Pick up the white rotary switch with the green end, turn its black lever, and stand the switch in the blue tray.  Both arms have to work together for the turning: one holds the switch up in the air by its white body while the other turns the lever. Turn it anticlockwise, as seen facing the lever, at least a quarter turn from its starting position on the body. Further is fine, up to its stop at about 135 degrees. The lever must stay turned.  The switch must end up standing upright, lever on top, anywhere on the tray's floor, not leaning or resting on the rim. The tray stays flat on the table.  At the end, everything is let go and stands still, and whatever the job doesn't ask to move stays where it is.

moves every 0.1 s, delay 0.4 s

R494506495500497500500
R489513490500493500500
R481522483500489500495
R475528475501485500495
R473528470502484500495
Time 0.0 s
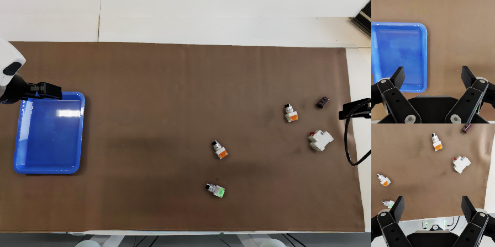C582 R610626269501600497599499487088e601580154 L405641290501600510600499501088e398581163

R472528465502483500500
R473528463502483500500
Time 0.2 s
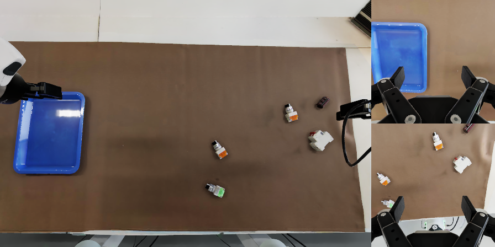C582 R608628269501600497599499490088e601580154 L405641290501600510600499501088e398581163

R473529463502483500500
R481521471502487501500
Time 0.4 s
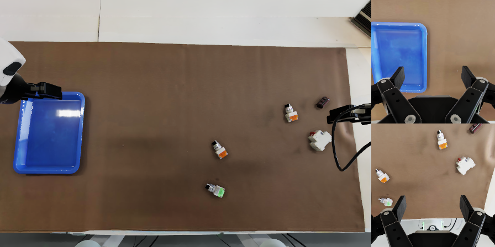C582 R605632268501600496600499497084e600579152 L405641290501600510600499501088e398581163

R481522471502487501493
R479523471503486501493
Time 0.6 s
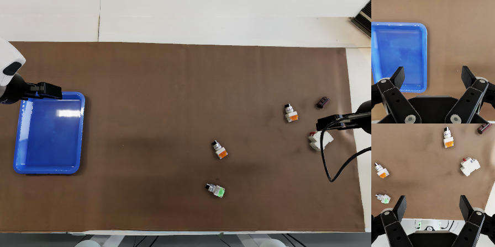C582 R600637264501600496600499505083e600578148 L405641290501600510600499501088e398581163

R475527469503484501493
R479520474502487501500
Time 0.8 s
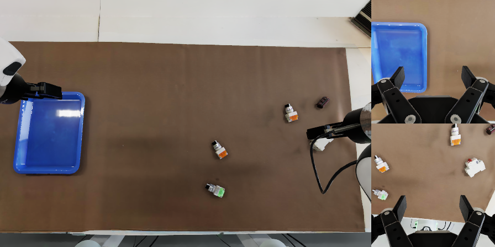C582 R596641260502600496599499513083e599578143 L405641290501600510600499501088e398581163

R478521472502487501500
R477522472502486502500
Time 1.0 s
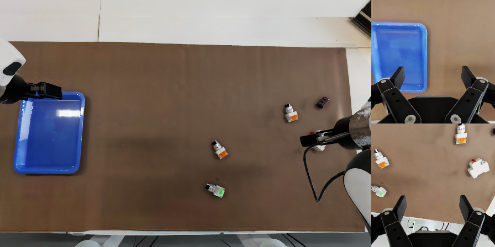C582 R594644257502600496598499519080e599577140 L405641290501600510600499501088e398581163

R474526470502484502500
R479520475502488502500
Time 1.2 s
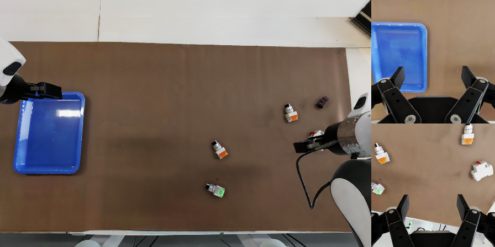C582 R590649254502600497597498526076e599577137 L405641290501600510600499501088e398581163

R477521473502487502493
R476521472502486503493
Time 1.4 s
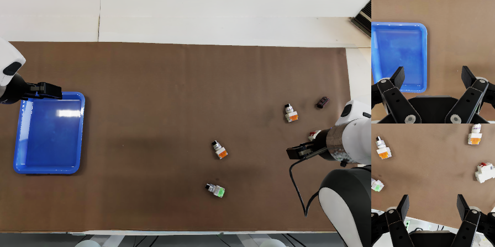C582 R587652252503600497595498532076e599577134 L405641290501600510600499501088e398581163

R472525469502484503493
R478519475502488503500
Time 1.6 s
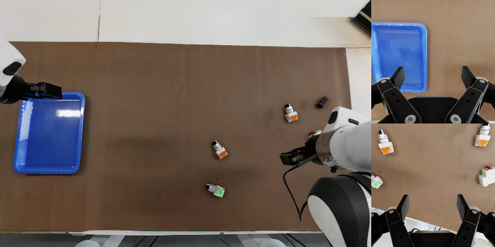C582 R584656249503600497592498539076e599577132 L405641290501600510600499501088e398581163

R478520474502488503500
R476521473502486503500
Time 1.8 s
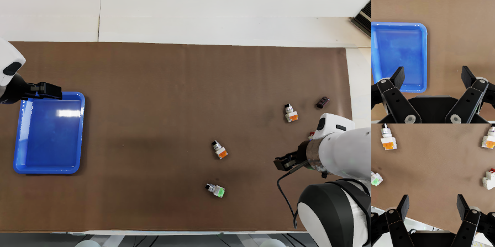C582 R581660246503600497590498544073e599577130 L405641290501600510600499501088e398581163

R473525470502484503500
R479518475502488503500
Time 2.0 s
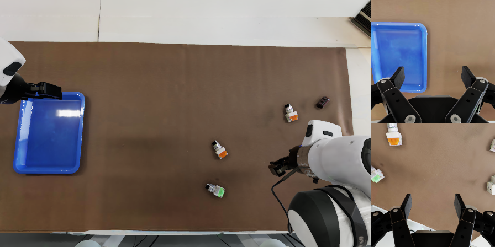C582 R578664243503600497586499550069e599578128 L405641290501600510600499501088e398581163

R478519473502487503500
R477520473502486503500
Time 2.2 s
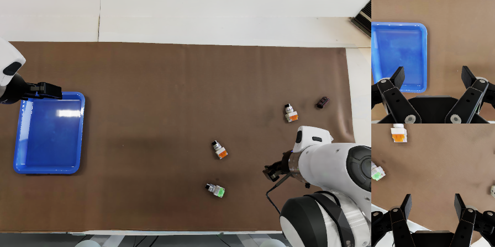C582 R575667240503600498583499555069e599578126 L405641290501600510600499501088e398581163

R473524470502484503500
R479518475502488503500
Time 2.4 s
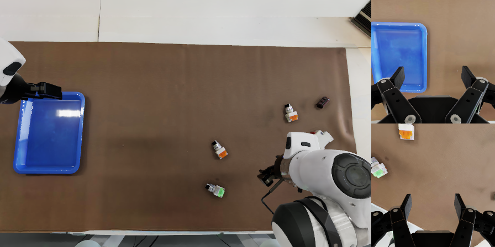C582 R571671237503600498579499561069e599578125 L405641290501600510600499501088e398581163

R478519474502488503500
R477520474502487503500
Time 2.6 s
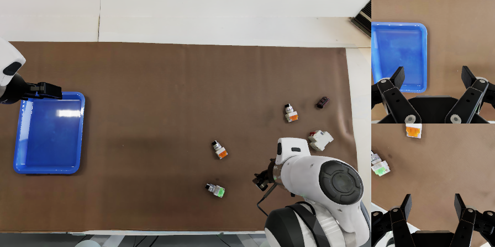C582 R568675234503600498575499566069e600578124 L405641290501600510600499501088e398581163

R474524471501484503500
R480517476501488503500
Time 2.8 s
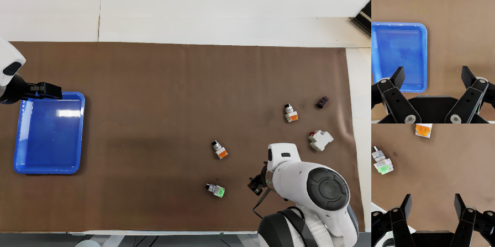C582 R564679231503600498570499571069e600578123 L405641290501600510600499501088e398581163

R481517476501488503500
R482515479501489503500
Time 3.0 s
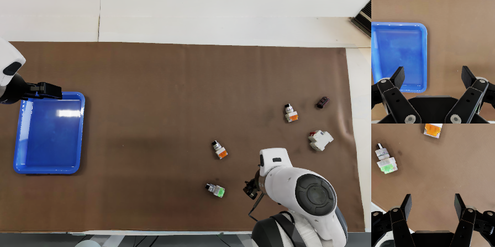C582 R561682229503600498566499575069e600578123 L405641290501600510600499501088e398581163

R481515479501489503500
R482513480501490503500
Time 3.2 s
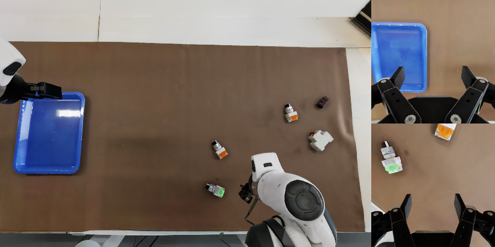C582 R558686225503600499560500580069e600578122 L405641290501600510600499501088e398581163

R484511483501492503500
R489507488501494503500
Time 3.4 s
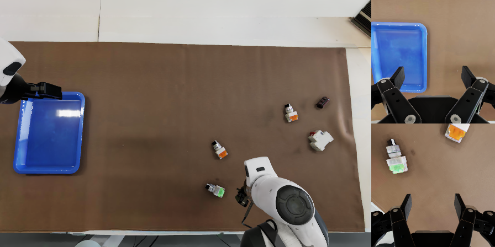C582 R555689223503600499556500583069e601578122 L405641290501600510600499501088e398581163

R491505490501495503500
R491505491501495502500
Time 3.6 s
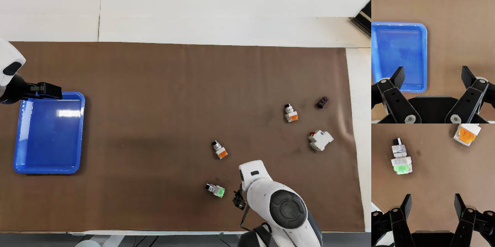C582 R553692220502600499551500586069e601578122 L405641290501600510600499501088e398581163

R491505490500496502500
R490505490500496502500
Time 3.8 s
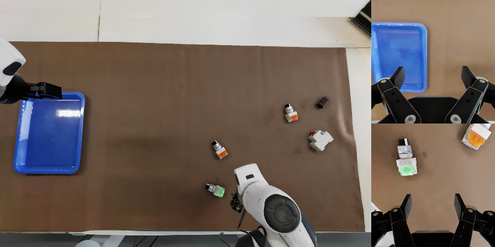C582 R551694218502600499548500588069e601578122 L405641290501600510600499501088e398581163

R490505490500496503500
R489506491500495503500
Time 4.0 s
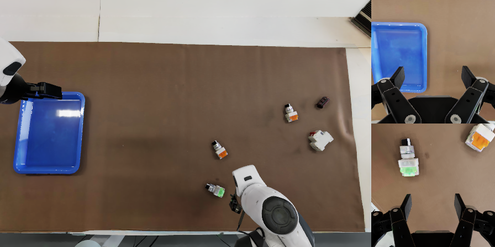C582 R550695218502600499546500589069e601578122 L405641290501600510600499501088e398581163

R491505492500496503500
R493503494500497502500
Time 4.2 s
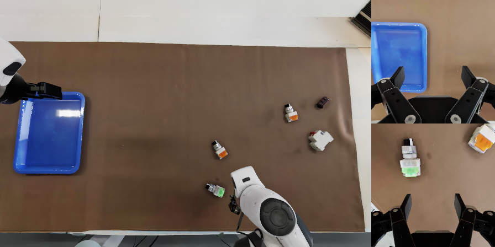C582 R550696217502600500545499589069e601578122 L405641290501600510600499501088e398581163

R494502495
R494501496
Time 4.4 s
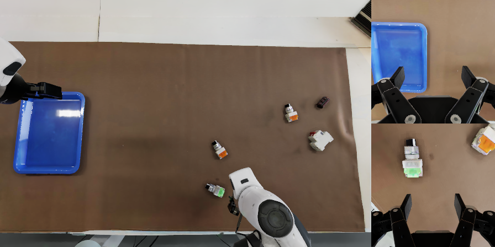C582 R549696216502600500543499590069e601578122 L405641290501600510600499501088e398581163

R495501497
R495501497
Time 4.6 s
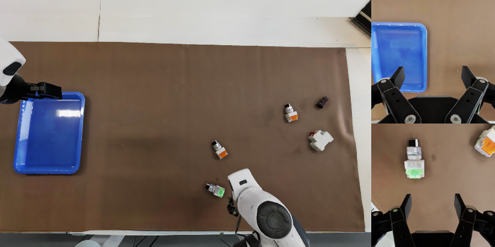C582 R548697215502600500542499591069e601578122 L405641290501600510600499501088e398581163

R496501497
R497500497
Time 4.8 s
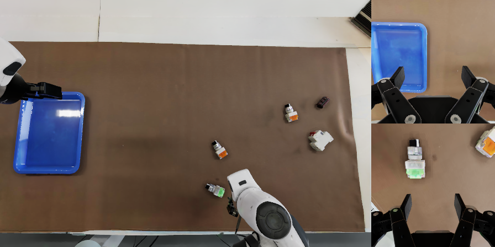C582 R548697215502600500541499591069e601578122 L405641290501600510600499501088e398581163

R498500498
hold
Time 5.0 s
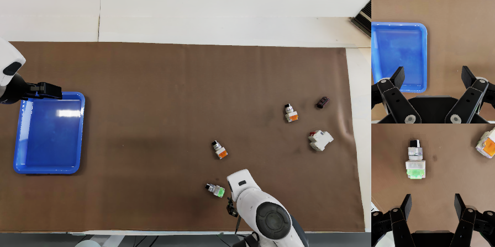C582 R548697215501600500541500591069e601578122 L405641290501600510600499501088e398581163

hold
hold
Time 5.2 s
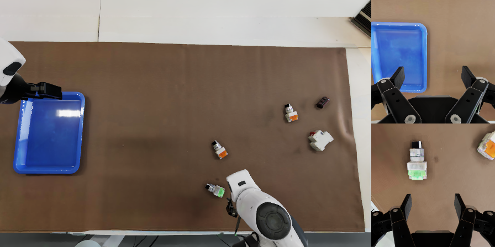C582 R547698214501600500540500591069e601578122 L405641290501600510600499501088e398581163

hold
R493501497
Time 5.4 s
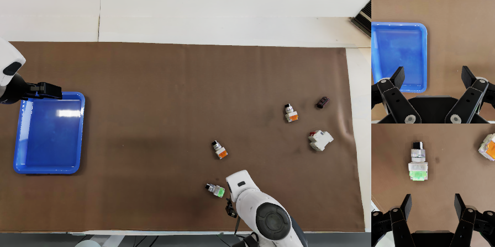C582 R546698214500600500540500592069e601578122 L405641290501600510600499501088e398581163

R484503494
R474512491
R468521489
R472523491
R481530495
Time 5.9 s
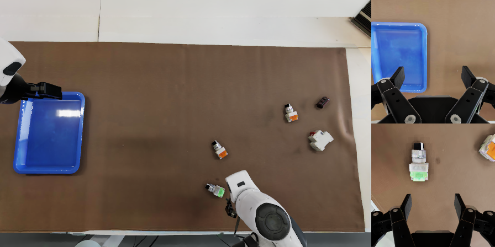C582 R546698214500600500540500592069e601578122 L405641290501600510600499501088e398581163

R490532499498503499500
R495532502498503500500
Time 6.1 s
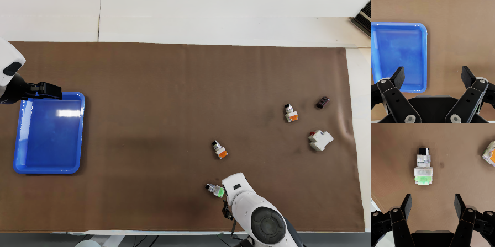C582 R542698212499600501539500592069e600578122 L405641290501600510600499501088e398581163

R497529502499503499500
R498523502
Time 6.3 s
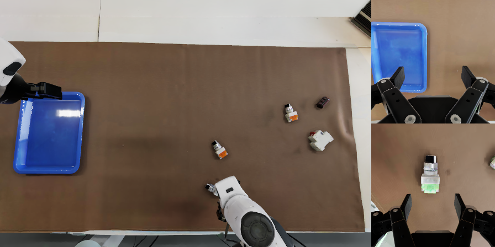C582 R538701210500600501538499592069e599578124 L405641290501600510600499501088e398581163

R498519502
R499515503
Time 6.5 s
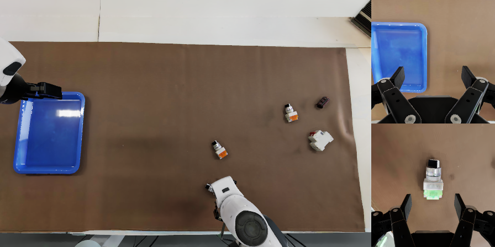C582 R537705210499600501539499592069e597578127 L405641290501600510600499501088e398581163

R500514503
R501513503
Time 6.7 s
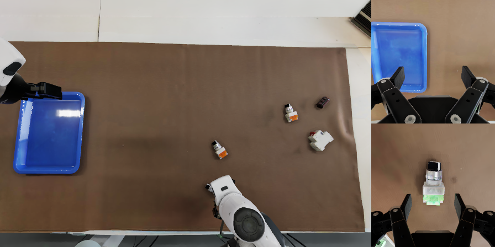C582 R536709210499600500539500592069e596577130 L405641290501600510600499501088e398581163

R501514504
R501514504
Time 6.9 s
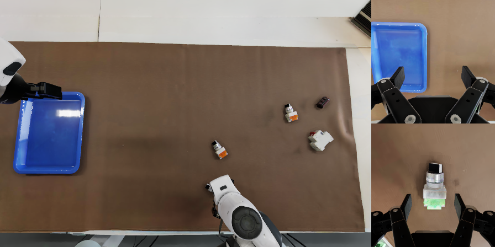C582 R536712210499600500539500592069e595577132 L405641290501600509600499501088e398581163

R501511504
R501509504
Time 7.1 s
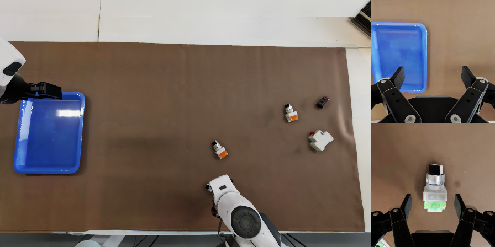C582 R536713210499600500540501592069e594577134 L405641290501600509600499501088e398581163

R501506505
R502505505
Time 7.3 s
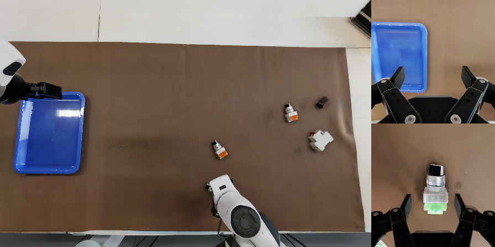C582 R536714209498600500540501592069e594577134 L405641290501600509600499501088e398581163

R502504505
R502504505
